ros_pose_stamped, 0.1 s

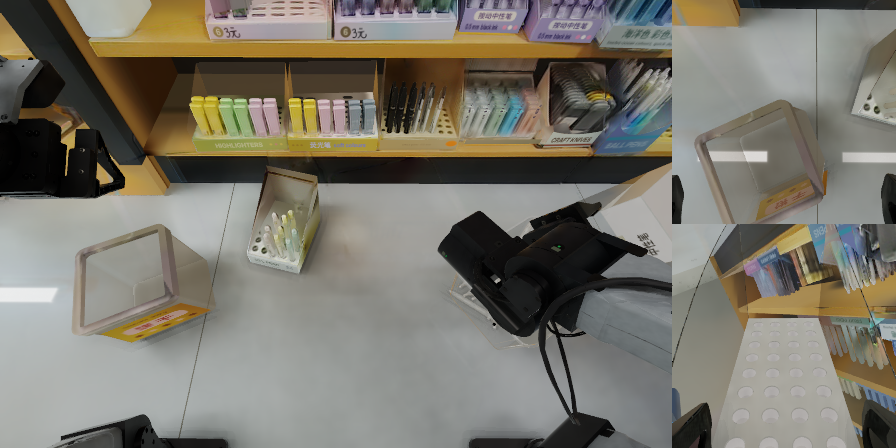R 242 -320 232, 53 -84 -8, 81 47 35, 76. L 273 320 299, 47 0 -88, 2 -100 1, 98. Camera 25 20 581, 56 0 -83, 0 -100 0
right_pose: {position: {x: 0.2419, y: -0.3198, z: 0.2318}, orientation: {x: 0.466, y: 0.570, z: -0.216, w: 0.641}}
right_gripper: {position: 0.0756}
left_pose: {position: {x: 0.2733, y: 0.3195, z: 0.2995}, orientation: {x: 0.971, y: 0.010, z: 0.240, w: 0.005}}
left_gripper: {position: 0.0982}

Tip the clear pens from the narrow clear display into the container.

right_pose: {position: {x: 0.2240, y: -0.3310, z: 0.2231}, orientation: {x: 0.533, y: 0.512, z: -0.134, w: 0.660}}
right_gripper: {position: 0.0343}
left_pose: {position: {x: 0.2732, y: 0.3195, z: 0.2994}, orientation: {x: 0.971, y: 0.010, z: 0.240, w: 0.004}}
